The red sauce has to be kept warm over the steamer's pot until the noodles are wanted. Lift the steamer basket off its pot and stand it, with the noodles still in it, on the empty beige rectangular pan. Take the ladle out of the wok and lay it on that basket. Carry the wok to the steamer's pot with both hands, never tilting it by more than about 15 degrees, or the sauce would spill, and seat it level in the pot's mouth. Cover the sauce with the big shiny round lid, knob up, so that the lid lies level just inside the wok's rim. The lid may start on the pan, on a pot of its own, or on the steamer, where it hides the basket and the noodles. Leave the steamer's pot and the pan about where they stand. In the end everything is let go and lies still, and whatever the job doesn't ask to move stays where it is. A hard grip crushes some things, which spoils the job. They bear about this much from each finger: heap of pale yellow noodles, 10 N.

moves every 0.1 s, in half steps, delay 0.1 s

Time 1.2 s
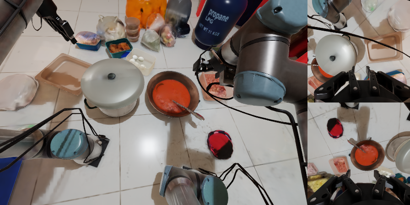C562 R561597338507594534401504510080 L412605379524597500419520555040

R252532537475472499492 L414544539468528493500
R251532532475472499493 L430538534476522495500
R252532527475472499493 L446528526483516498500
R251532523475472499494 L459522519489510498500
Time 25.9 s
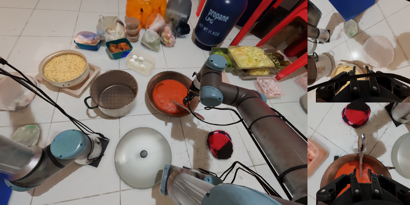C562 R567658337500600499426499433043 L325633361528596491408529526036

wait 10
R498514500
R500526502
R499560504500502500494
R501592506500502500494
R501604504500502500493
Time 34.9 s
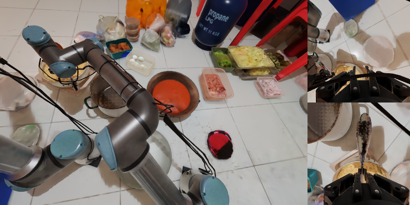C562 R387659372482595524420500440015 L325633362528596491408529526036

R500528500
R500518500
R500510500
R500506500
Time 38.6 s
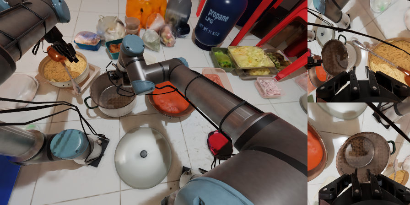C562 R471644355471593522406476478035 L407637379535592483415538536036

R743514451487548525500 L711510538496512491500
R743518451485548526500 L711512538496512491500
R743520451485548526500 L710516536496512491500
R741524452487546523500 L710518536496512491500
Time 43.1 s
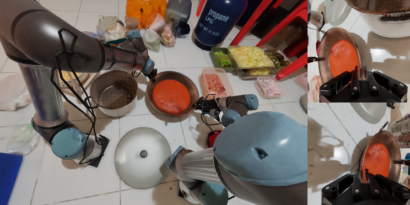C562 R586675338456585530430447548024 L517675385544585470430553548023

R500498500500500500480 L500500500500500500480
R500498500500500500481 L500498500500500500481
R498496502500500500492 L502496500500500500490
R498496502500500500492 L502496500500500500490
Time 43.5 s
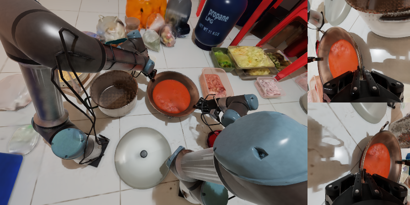C562 R586676338456585530430447548009 L517676385544585470430553548010

R498496502500500500492 L502496500500500500490
L502496500
hold
L502496500
L502496500
L502496500
L502496500
L502496500
L502496500
L502496500
L502496500
R498488502 L502488500
R498478500 L502478500
R500450500 L502450500
R500424502 L502422500
R497384503 L498382500
R492354502 L494350499
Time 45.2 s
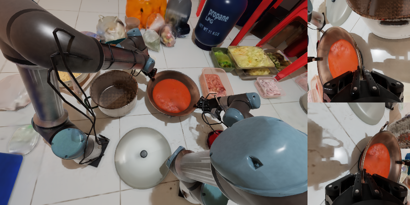C562 R586673337456585529430447549009 L517673385543585470429552547010

R471324500 L473322498
R453306498 L454302498
R419310495 L421306495
R394320492 L394318492
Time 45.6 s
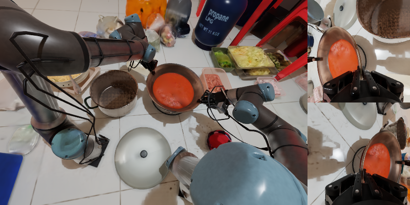C562 R584655337456585529430448549009 L515656384543585470429552548010

R356348488 L358344488
R327370486 L329368484
R302400484 L304398481
R287424481 L289420478
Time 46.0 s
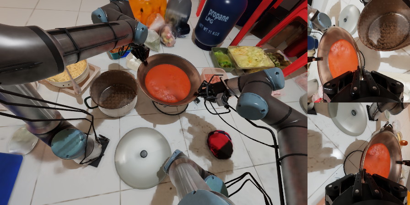C562 R568634336456585529430448549009 L498634383543585470429552548010

R276446479 L278444477
R272464476 L274460475
R267480475 L269478472
R265490473 L269488472
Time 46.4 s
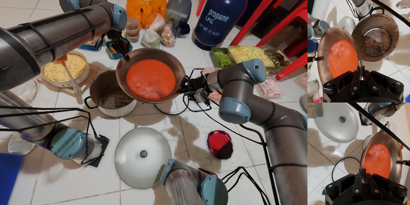C562 R541627334457585529430448549009 L472627381543585470429552548010

R274500475 L277500473
R284508475 L285508473
R307518476 L308516474
R328524480 L331522475
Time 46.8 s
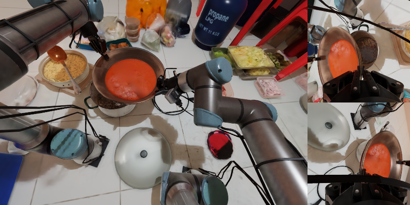C562 R514627331457585529430448549009 L445628379543585470430553548010

R366534484 L369532481
R397540488 L401540485
R433540492 L436540489
R460536496 L461538492
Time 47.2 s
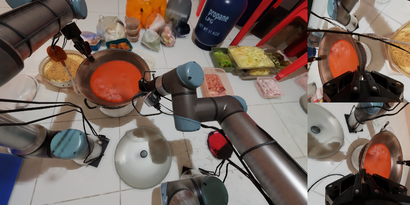C562 R497632329457585529430448549009 L428631376543585470430552548010

R479524498 L481526496
R490514500 L491516498
R494504501 L496508499
R497500503
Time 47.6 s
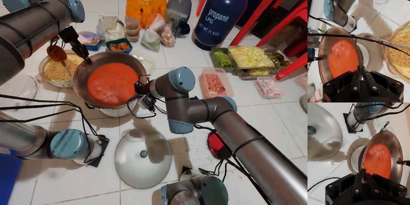C562 R493636328457585529430448549009 L424635376543585470430553548011

R498496502
R498496502
R498494502
R498494502
R499494504
R499494504
R498494502
R500496502
R500496502
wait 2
R500506502 L502506498
R500514502 L502514498
R500532500 L502532498
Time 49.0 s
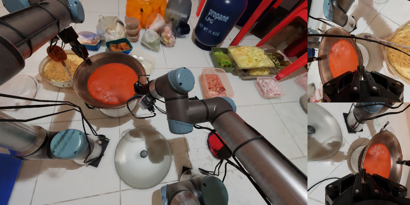C562 R493636328456585530430447548009 L424636376544585470430553548010

R498548498 L501548496
R498554498 L502554498
R500554498 L502554498
R500546498 L502546498
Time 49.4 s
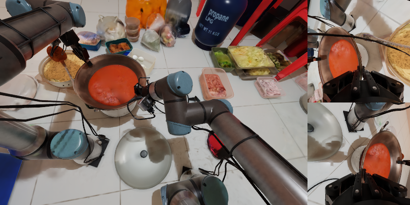C562 R493639329456585530430447548009 L423639376544585471430553548010

R500540498 L502540498
R500528498 L502528498
R500520498 L502520498
R500512498 L502512498
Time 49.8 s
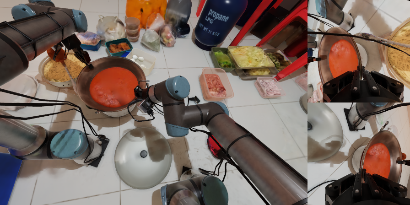C562 R493645329456585530430447548009 L423645376544585471430553548010

R500508498 L502508500
R500504498500500500524 L502504500498500500522
R500502498500500500524 L502502500498500500522
R500502498500500500524 L502502500498500500522
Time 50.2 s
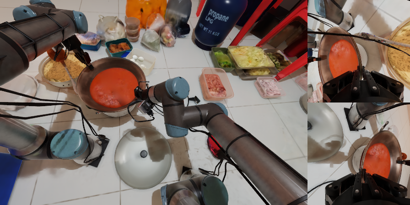C562 R493646329456585530430447548009 L423646375544585471430553548010

R498502498500500500524 L502500500498500500522
R500500500500500500512 L500500500500500500510
R500500500
hold
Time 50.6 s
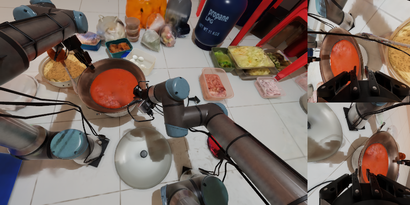C562 R493645329456584531430446548033 L424646375544585470430553547032

hold
R502504498
R502506498
R501506496
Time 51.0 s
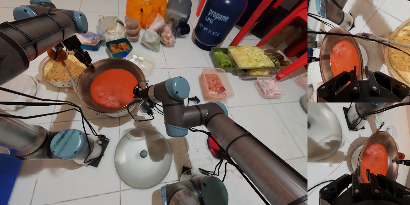C562 R492645329456584531431446547033 L424646375544585470430553548032

R502506498
R502504498
R502504498
hold
hold
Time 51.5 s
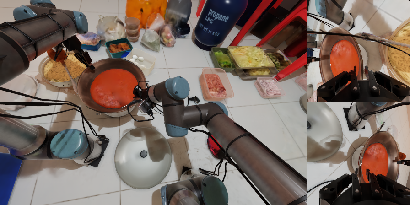C562 R493645329456584530430447548033 L424646375544585470430553548032

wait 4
R505488497 L498494502
R512478491 L497490503
R530456479 L490476508
R545438470 L482464512
R557442441496496493500 L471446519
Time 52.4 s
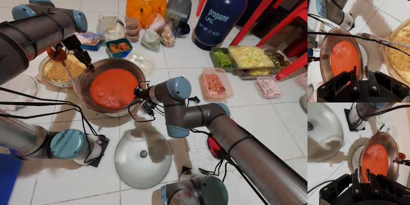C562 R494643328456585530430447548033 L423645376544585470430553548032

R563450415493492485500 L464432524
R567488375488482472515 L449418529500500500513
R570524344481474459515 L436406534500500500513
R563564320477470450526 L422400535500500500540
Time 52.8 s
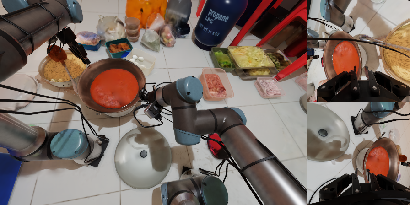C562 R501638318460588526426452547033 L419637378544585470430553548033

R554594306471466443525 L410398536500500500539
R538606297471466443517 L405406533498500500540
R524610292474466444516 L402412529498500500540
R507602298477470452506 L409426526498500500526
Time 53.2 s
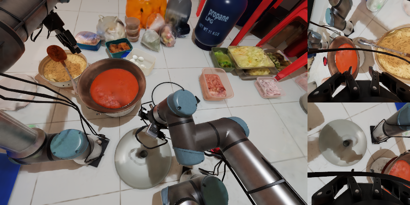C562 R507648295478597512412475540058 L409625383544585471430553548067

R494594305481474459506 L415436523500500500515
R490588339485480468500 L428448518
R488584370489486478500 L439458513
R493574413493492485500 L455470510
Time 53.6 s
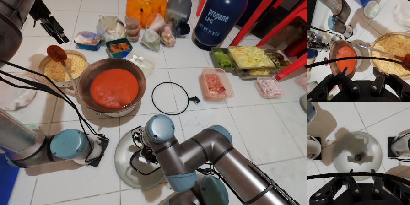C562 R507660272495600502405494531064 L398616385544585470430553548088

R495564448496496491500 L467478507
R498544472 L479486505
R499528486 L487492505
R501514494 L493498504
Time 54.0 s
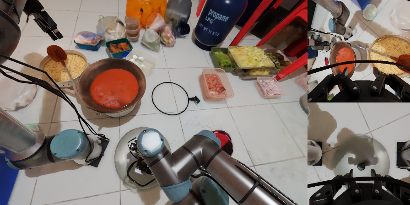C562 R506667264500600499404500529064 L394613386544585471430553548088

R500506498 L497500503
R500502500
R500502500
hold
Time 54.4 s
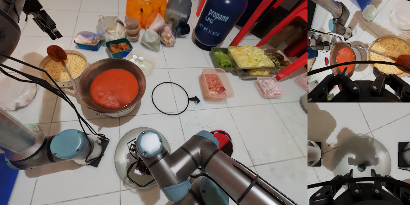C562 R506669264500600499404500528064 L393613387544585471430553548088

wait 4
R500508500
R500518500
R500542502
R501562504
R501568504
R501568504
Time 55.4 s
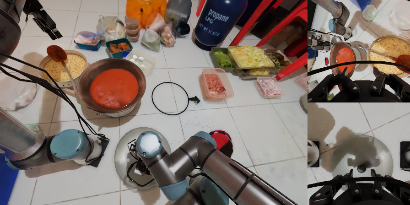C562 R506673264500600499404500528064 L393613387544585470430553548088

R501556504
R500548502
R500534502502500502492
R500522500502500502492
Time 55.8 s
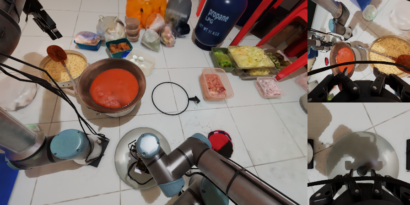C562 R506680264500600499404500528064 L393613387544585470430553548088

R500512500500500500488
R502508500500500500488
R502504500500500500491
R500504500500500500492
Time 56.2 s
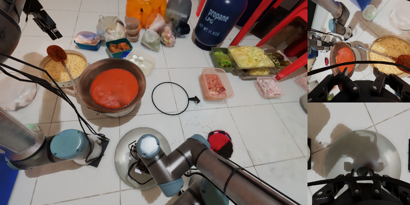C562 R506682264500600500404500528055 L393613387544585470430553548088

R500502500500500500460
R500500502500500500460
R500500502500500500460
R500498502500500500460
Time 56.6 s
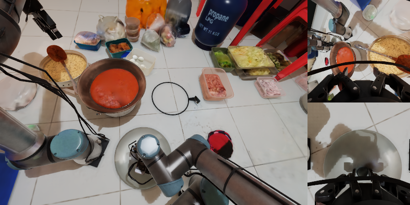C562 R506683264500600500404500528044 L393613387544585470430553548088

R500498500500500500461
R500500500500500500461
R500500500500500500461
hold
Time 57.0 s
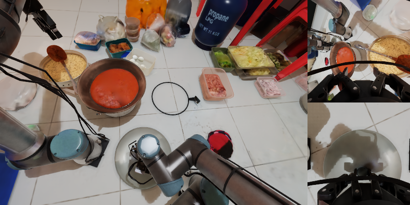C562 R506683264500600500404500528039 L393613387544585470430553548088

R500488500
R500478500
R500444500
R498414502
R501370504
R502336508
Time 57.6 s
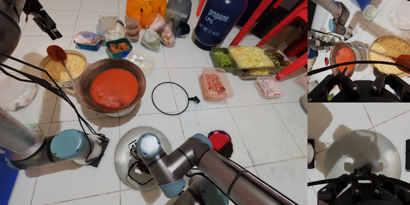C562 R506677264500600500404500528039 L393613387544585470430553548088

R505306513
R508286519
R510276528
R510270537
